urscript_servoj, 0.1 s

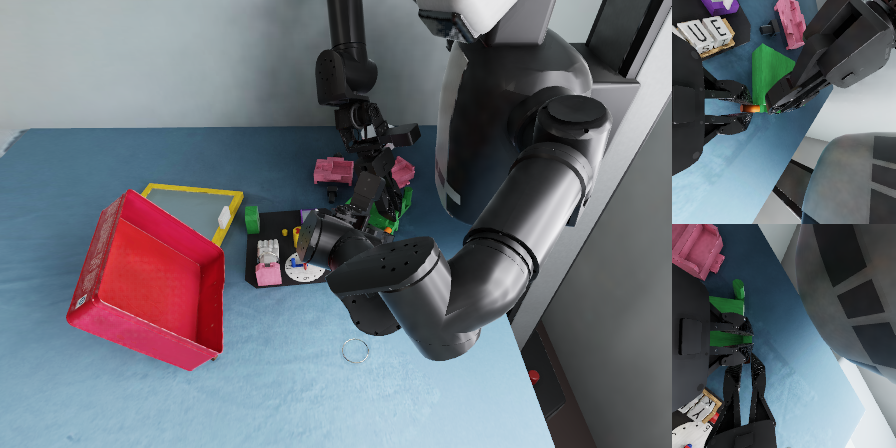R joints -130 -21 147 -135 -48 0 28, 167 -35 59, -38 26 -88, 57 82 -1, 14. L joints 95 128 62 -121 36 2 -43, 193 -3 26, -47 -63 -61, -80 59 0, 14. Camera 315 703 724, -1 -73 -68, -100 1 0
servoj([-2.2744, -0.3718, 2.5570, -2.3582, -0.8315, 0.0016, 0.4903]) # right
rq_move(216) # right
servoj([1.6665, 2.2379, 1.0792, -2.1063, 0.6326, 0.0337, -0.7447]) # left
rq_move(215) # left

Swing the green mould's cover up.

servoj([-2.2761, -0.3714, 2.5566, -2.3582, -0.8317, 0.0020, 0.4887]) # right
rq_move(255) # right
servoj([1.6644, 2.2255, 1.0784, -2.0911, 0.6281, 0.0127, -0.7626]) # left
rq_move(255) # left
